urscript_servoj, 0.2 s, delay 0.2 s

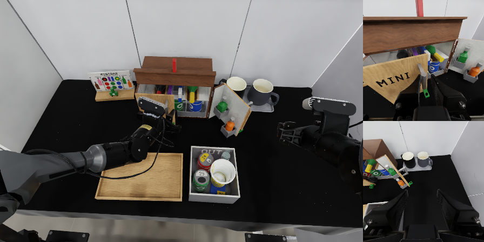R joints -6 56 -51 -2 44 3, 281 -341 235, 73 -7 -68, -12 -99 -2, 69. L joints -49 103 -58 -51 -31 39, 406 4 142, 87 -36 -35, -39 -92 0, 22. Camera 21 -49 638, 57 1 -82, 2 -100 0
servoj([-0.0981, 0.9804, -0.8960, -0.0349, 0.7740, 0.0491]) # right
rq_move(76) # right
servoj([-0.8509, 1.8006, -1.0077, -0.8841, -0.5419, 0.6802]) # left
rq_move(197) # left

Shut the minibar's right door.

rq_move(74) # right
servoj([-0.8464, 1.7976, -1.0071, -0.8794, -0.5424, 0.6652]) # left
rq_move(194) # left
